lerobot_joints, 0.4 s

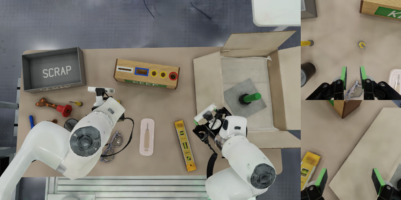R joints 20 -17 3 -156 3 172 -19, 477 -210 105, 50 22 -84, 61 -78 16, 87. L joints -12 -9 -17 -133 12 136 -39, 482 176 125, 25 8 -97, 10 -99 -6, 30. Camera 445 -2 904, 11 1 -99, 1 -100 -1
{"right_j1.pos": 19.7, "right_j2.pos": -16.5, "right_j3.pos": 3.1, "right_j4.pos": -156.3, "right_j5.pos": 2.5, "right_j6.pos": 171.7, "right_j7.pos": -18.5, "right_grip.pos": 100, "left_j1.pos": -11.9, "left_j2.pos": -8.7, "left_j3.pos": -16.8, "left_j4.pos": -133.2, "left_j5.pos": 11.9, "left_j6.pos": 135.7, "left_j7.pos": -39.4, "left_grip.pos": 34}

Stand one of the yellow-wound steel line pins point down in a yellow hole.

{"right_j1.pos": 19.7, "right_j2.pos": -16.5, "right_j3.pos": 3.1, "right_j4.pos": -156.3, "right_j5.pos": 2.5, "right_j6.pos": 171.7, "right_j7.pos": -18.5, "right_grip.pos": 100, "left_j1.pos": -11.3, "left_j2.pos": -4.6, "left_j3.pos": -23.3, "left_j4.pos": -128.3, "left_j5.pos": 27.8, "left_j6.pos": 129.4, "left_j7.pos": -69.4, "left_grip.pos": 34}
